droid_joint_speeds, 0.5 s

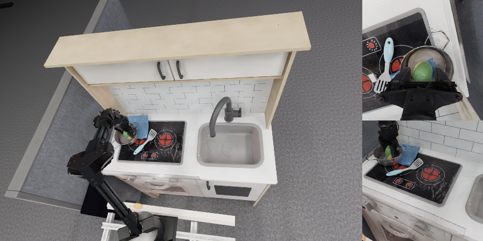R joints 26 27 3 1 58 44, 338 169 45, 1 -1 -100, 31 95 0, 46. Camera 6 -251 764, 47 23 -85, 13 -97 -19

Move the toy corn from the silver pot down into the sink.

[-0.01, 0.00, 0.01, 0.02, -0.01, -0.01, 0.26]
